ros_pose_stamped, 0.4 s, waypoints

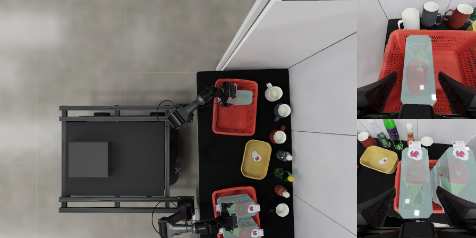R 257 -274 241, 60 9 -80, 14 -99 -1, 98. L 272 404 132, 59 -5 -80, -7 -100 1, 99. Camera -14 244 2011, -2 1 -100, 100 -1 -2
right_pose: {position: {x: 0.2571, y: -0.2744, z: 0.2411}, orientation: {x: -0.946, y: -0.066, z: -0.318, w: 0.026}}
right_gripper: {position: 0.0983}
left_pose: {position: {x: 0.2717, y: 0.4041, z: 0.1316}, orientation: {x: 0.949, y: -0.031, z: 0.313, w: 0.016}}
left_gripper: {position: 0.0991}

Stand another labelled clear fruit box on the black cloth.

right_pose: {position: {x: 0.2948, y: -0.2685, z: 0.1950}, orientation: {x: -0.953, y: -0.065, z: -0.296, w: 0.025}}
right_gripper: {position: 0.0998}
left_pose: {position: {x: 0.2208, y: 0.4065, z: 0.1563}, orientation: {x: 0.929, y: -0.034, z: 0.369, w: 0.018}}
left_gripper: {position: 0.0998}
